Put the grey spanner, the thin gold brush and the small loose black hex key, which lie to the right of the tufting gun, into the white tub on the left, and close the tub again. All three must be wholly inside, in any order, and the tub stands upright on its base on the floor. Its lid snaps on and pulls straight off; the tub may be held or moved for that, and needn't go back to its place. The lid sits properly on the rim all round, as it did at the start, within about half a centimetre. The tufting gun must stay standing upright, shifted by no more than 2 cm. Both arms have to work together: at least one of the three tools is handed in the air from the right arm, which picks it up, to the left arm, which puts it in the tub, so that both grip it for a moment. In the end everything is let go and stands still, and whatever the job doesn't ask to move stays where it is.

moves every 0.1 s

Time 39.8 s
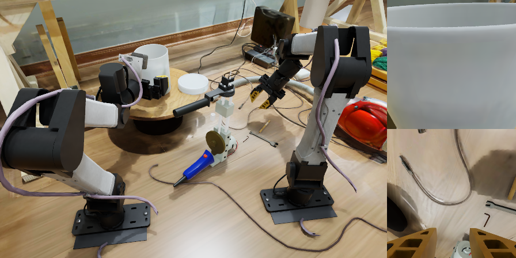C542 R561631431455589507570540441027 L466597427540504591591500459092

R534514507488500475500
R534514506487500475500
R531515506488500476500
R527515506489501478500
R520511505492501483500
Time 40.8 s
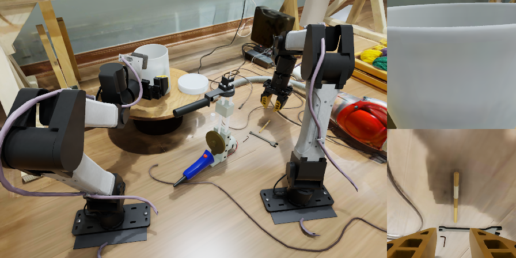C542 R576637433489599488578501437027 L466597427540504591591500459092

R500518498497502498500
R500519497496502498500
R500516497496502498500
R500512497497502498500
R500510497497501498500
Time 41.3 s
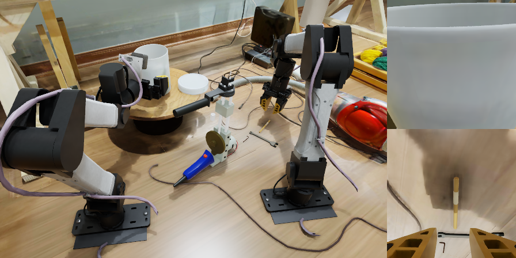C542 R577640433489599487578501437027 L466597427540504591591500459092

R500509497497501498500
R499509498497502498500
R499509498497502498500
R499508498497501499500
R499505498
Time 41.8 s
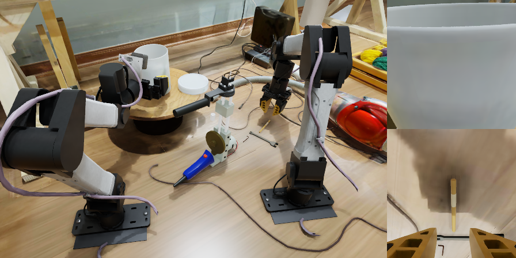C542 R577642432490598485577498436027 L466597427540504591591500459092

R499502499
hold
hold
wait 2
R500511499
R500520499
